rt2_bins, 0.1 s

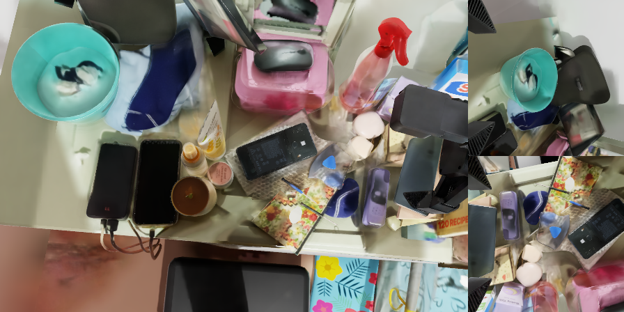R 330 -234 162, 8 9 -99, 98 -20 6, 103. L 268 447 227, 76 -30 -58, -38 -93 0, 103. Camera 177 30 731, 24 2 -97, 9 -100 0

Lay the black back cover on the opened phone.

0 126 124 129 123 133 131 0 128 128 128 128 128 128 0
